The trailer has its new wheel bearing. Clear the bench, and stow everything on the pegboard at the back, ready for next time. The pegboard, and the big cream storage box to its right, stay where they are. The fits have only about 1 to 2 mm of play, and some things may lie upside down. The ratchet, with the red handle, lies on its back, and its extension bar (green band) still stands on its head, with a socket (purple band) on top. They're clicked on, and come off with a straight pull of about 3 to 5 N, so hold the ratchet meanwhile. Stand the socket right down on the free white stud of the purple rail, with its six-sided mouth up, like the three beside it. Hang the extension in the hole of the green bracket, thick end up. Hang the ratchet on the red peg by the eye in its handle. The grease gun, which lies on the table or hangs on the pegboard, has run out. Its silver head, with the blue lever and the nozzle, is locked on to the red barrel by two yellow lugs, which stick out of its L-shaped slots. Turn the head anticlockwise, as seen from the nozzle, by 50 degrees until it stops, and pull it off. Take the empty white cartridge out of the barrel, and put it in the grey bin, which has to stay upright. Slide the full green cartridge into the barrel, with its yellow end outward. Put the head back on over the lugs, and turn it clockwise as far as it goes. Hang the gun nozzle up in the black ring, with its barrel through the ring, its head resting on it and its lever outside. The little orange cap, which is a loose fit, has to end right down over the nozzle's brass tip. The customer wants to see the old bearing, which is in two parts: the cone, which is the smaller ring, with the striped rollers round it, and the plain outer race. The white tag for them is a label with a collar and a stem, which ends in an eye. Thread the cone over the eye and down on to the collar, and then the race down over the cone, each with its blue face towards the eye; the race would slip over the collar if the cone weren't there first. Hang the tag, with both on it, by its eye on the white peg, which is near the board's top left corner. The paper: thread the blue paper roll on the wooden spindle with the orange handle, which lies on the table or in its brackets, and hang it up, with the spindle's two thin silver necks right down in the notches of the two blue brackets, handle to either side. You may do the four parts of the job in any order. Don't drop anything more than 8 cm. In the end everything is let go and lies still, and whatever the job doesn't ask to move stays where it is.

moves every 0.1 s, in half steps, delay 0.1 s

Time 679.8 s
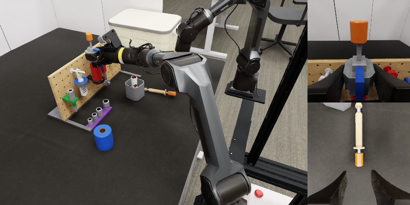C539 R525642453490599504536500593042 L443603447411515544544500590046

L503516503
L503522503
L502526501
L502530501
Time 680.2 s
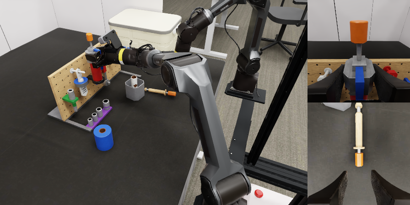C539 R525642453490599504536500593042 L443603447411513544544499590046

L503530503
L500530502
L500530502495500497490
L500532502495500497490
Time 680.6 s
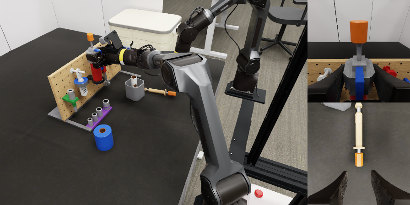C539 R525642453490599504536500593042 L443603447411512544544499590046

L500530502495500495490
L500530502495500495490
L500530502495502495490
L500530502495502495490
L500530502495500495490
L500528502
L500526502
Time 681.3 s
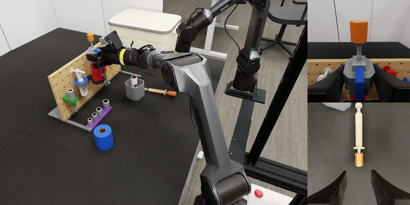C539 R525642453490599504536500593042 L444603447411512544544500590046

L500500500500500500490
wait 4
L501498498498500499490
L501500498
L501502498497502497490
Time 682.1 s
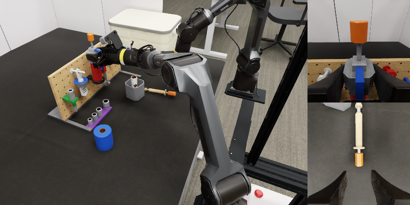C539 R525642453490599504536500593042 L444605447411514543544500590046

L501502498
L502478501
L500500500500500500490
L500500500
